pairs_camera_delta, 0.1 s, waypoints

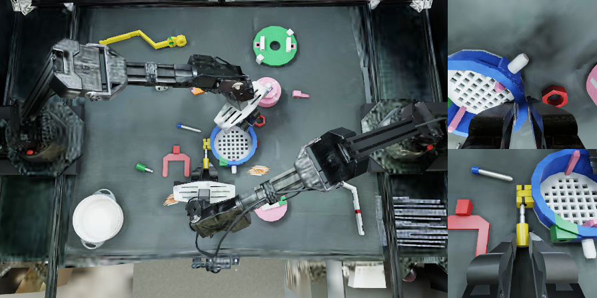R -48 47 993, 0 -51 86, 100 0 0, 13. L 64 -58 1004, 16 42 90, 69 -70 20, 7. Camera 990, 0 -24 -97

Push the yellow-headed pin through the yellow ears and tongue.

R: position x=+0 y=-10 z=+2 rotation rx=+0.1 ry=+0.1 rz=+0.3 grip=-13 | L: position x=-4 y=+6 z=+7 rotation rx=+0.4 ry=-0.9 rz=+1.0 grip=-7
